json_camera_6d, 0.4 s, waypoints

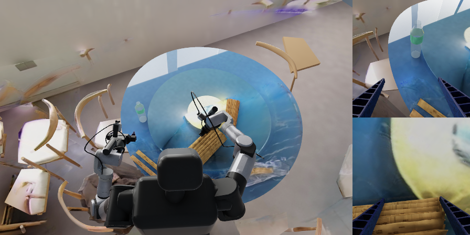R 215 89 1478, -16 25 95, 73 -62 29, 103. L -311 86 1248, 8 -43 90, 100 6 -6, 103. Camera 1348, -1 -50 -86
{"right": {"position": [0.215, 0.089, 1.478], "rotation": [-0.662, -0.745, 0.083, 0.731, -0.618, 0.289], "gripper": 0.103}, "left": {"position": [-0.311, 0.086, 1.248], "rotation": [0.033, -0.899, -0.436, 0.996, 0.064, -0.056], "gripper": 0.103}}

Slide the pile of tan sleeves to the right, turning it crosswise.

{"right": {"position": [0.240, 0.100, 1.474], "rotation": [-0.595, -0.795, 0.115, 0.788, -0.550, 0.275], "gripper": 0.103}, "left": {"position": [-0.311, 0.086, 1.248], "rotation": [0.033, -0.899, -0.436, 0.996, 0.064, -0.055], "gripper": 0.103}}
